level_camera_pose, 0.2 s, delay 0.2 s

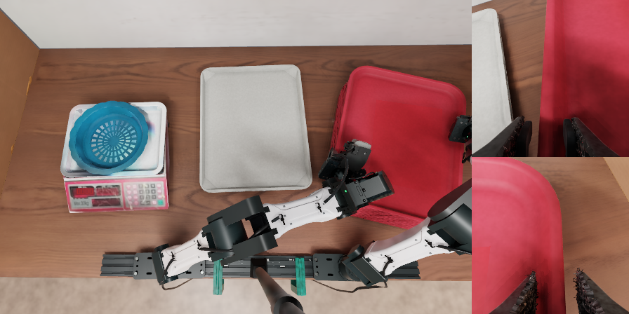R 640 791 363, 31 65 69, 95 -16 -27, 23. L 268 791 267, 13 53 84, 95 19 -26, 21. Camera 916, -2 95 31, 100 2 0
R660698341531565569595484473023 L567698317513553584595519474021

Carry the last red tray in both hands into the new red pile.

R661695342532562572595484472032 L567698316513553584595518474033
